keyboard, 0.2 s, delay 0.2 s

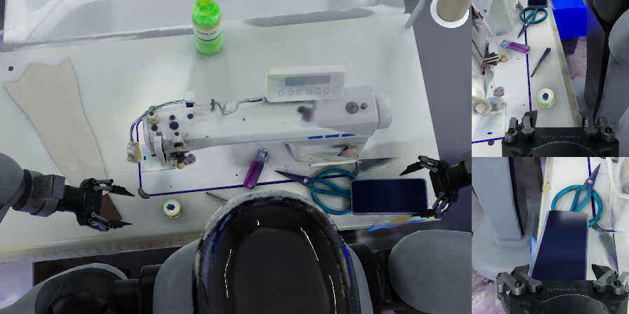R 378 1215 227, -55 82 -13, -16 5 99, 92. L -221 1148 185, 66 75 -2, -4 0 -100, 58. Camera 1259, 0 97 25, 100 0 0

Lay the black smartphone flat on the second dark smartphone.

R> d8 f1 w2 q2 x39
